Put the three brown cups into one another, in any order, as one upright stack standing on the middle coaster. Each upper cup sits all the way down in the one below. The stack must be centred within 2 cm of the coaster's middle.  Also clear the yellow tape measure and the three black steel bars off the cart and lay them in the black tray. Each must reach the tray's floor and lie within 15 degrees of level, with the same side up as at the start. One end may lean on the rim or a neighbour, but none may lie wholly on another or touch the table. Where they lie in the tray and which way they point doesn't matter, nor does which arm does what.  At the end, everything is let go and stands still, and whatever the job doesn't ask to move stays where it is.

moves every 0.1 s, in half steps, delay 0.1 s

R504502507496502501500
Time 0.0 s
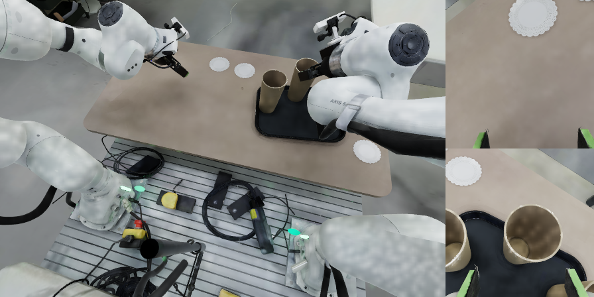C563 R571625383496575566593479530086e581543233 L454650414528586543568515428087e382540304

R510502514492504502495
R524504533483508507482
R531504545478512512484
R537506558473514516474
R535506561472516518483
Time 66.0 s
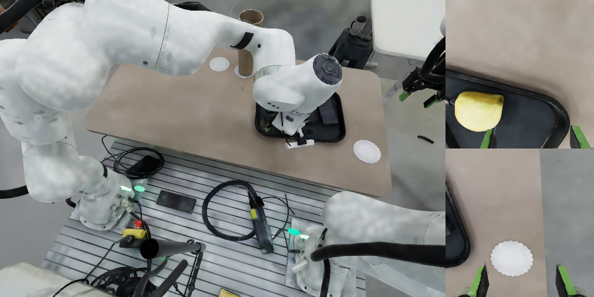C563 R646635354494600497594505468071e584541260 L537661348492597522405500469074e430557323

L387512436497462497505
L388512437497462497505
L386512438497462497505
L386510438497462497500
L386510440497462497500
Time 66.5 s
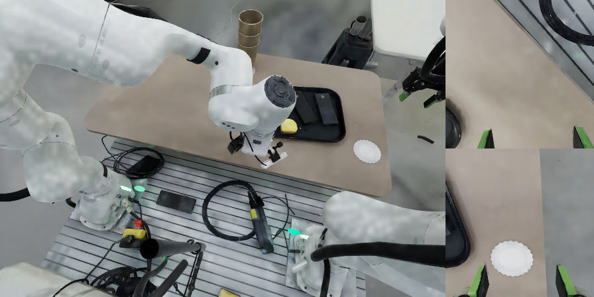C563 R646635354494600497594505468071e584541260 L507664331487598516422500437081e410545313

L388512437497462497500
L389514435497462497500
L391518434497462497500
L393526434499464496500
L395534435499466496500
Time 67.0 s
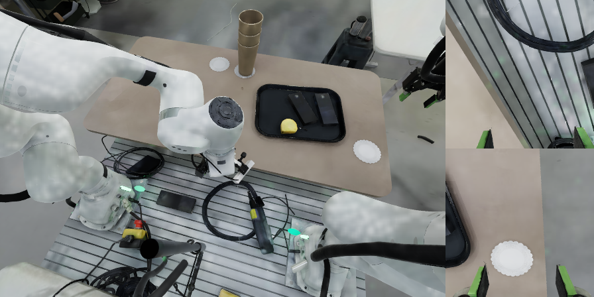C563 R646635354494600497594505468071e584541260 L481668316484598510447500415081e391540302

L400548436499470496505
L404556437498472494505
L418570442499476496500
L428578443499482496500
L455574456499488498500
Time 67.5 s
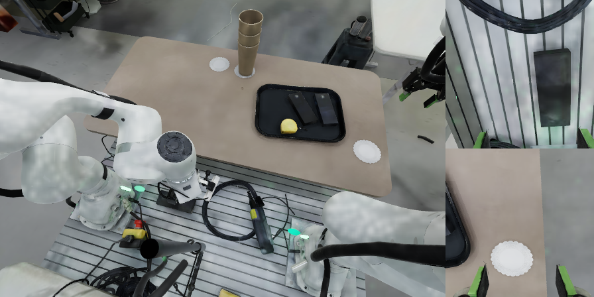C563 R646635354494600497594505468071e584541260 L454684299485599505471501404086e377541294

L470568467499494498500
L486546481
L492532488
L499512498
L502504499
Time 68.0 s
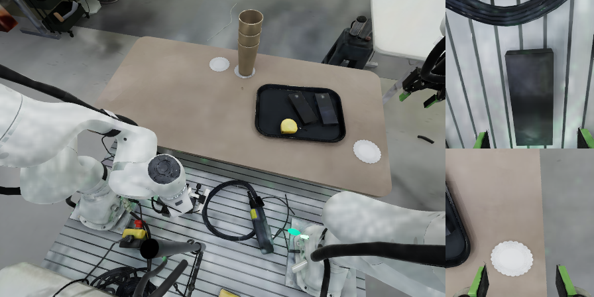C563 R646635354494600497594505468071e584541260 L449695294485599505474501404086e385540296

hold
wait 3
L498512501
L496526501
L492554500
L490570503
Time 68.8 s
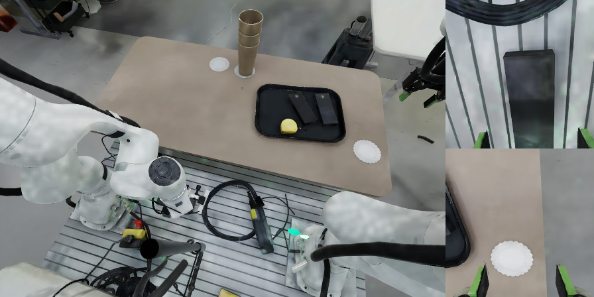C563 R646635354494600497594505468071e584541260 L448699294485599505474501404086e391541298

L492566502
L497550503
L501530504
L498520501
L500510500500500500460
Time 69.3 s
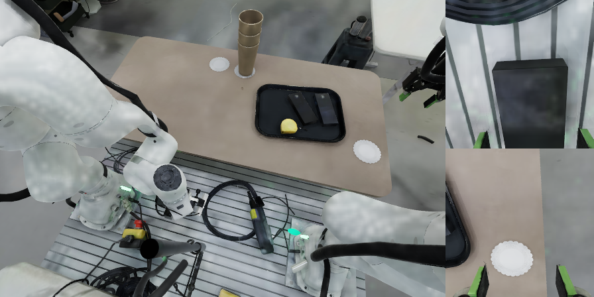C563 R646635354494600497594505468071e584541260 L447712295485599505474500404086e412545310

L500504500500500500460
L500502500500500500460
L499502498500500500460
L499500498500500500460
L500500500500500500460
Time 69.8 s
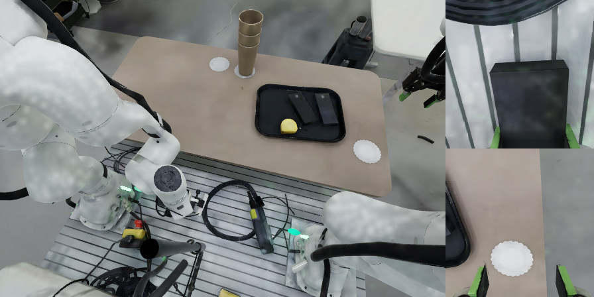C563 R646635354494600497594505468071e584541260 L446713295485599505474501404058e413545310

L500500500500500500460
L500486500500500500460
L500472500
L507434502
L511406501
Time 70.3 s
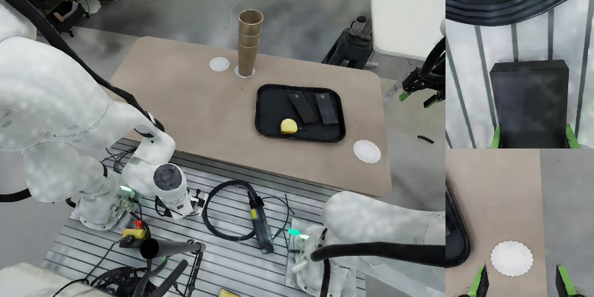C563 R646635354494600497594505468071e584541260 L447709295485599504474500403058e406544307

L520376499500516500490e302486399
L527354499498532501490e294504422
L535358513498542501490
L539384535499548502490
L558406555499550502490
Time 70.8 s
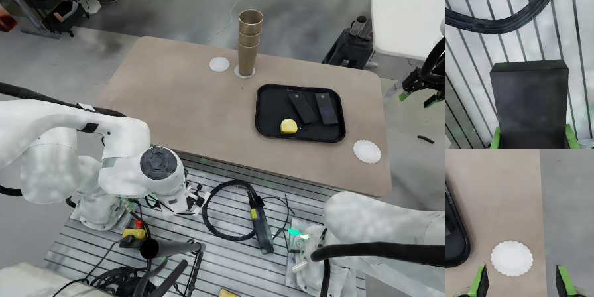C563 R646635354494600497594505468071e584541260 L454679297488599508450501413058e368543290

L569410564501550502490
L582434579501546502490
L588454586500542500490
L595478588500538500490
L597484588500534500490
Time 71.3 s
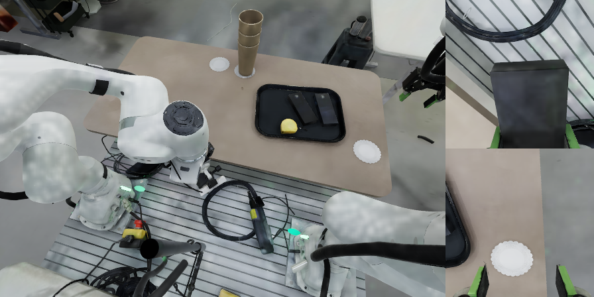C563 R646635354494600497594505468071e584541260 L474662315492599512418500443058e374542294

L597490590501532502490
L598490592502532499490
L597492590502532499490
L595490588502532499490
L597490590500532500490
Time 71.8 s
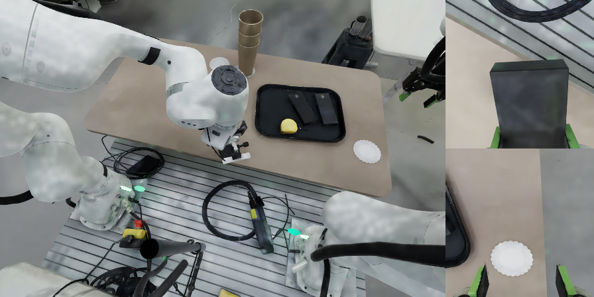C563 R646635354494600497594505468071e584541260 L501661340496599514404500473058e399542309

L598490592500532500490
L597490590500532500490
L595490588502532501490
L595488588502532501490
L595488588500532500490
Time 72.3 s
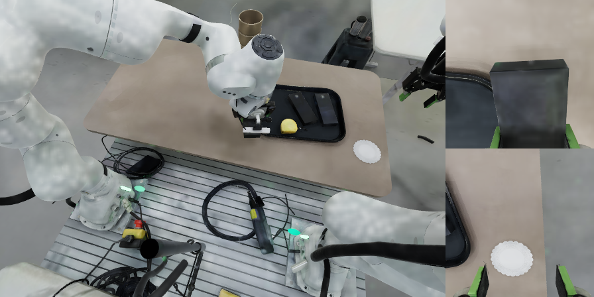C563 R646635354494600497594505468071e584541260 L526661364501599515400500504058e418550324

L595490588500532500490
L592494585500530500490
L577502568501524502490
L561506556500520500490
L534508532500512500490
